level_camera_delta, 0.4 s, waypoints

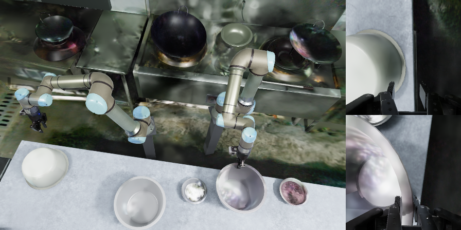R 418 1492 507, -1 97 -26, 5 26 97, 22. L -874 1458 750, 3 96 -26, 20 25 95, 43. Camera 1676, 0 86 51, 100 0 0

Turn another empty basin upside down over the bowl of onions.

R479397518507494501478 L500500500500500500500
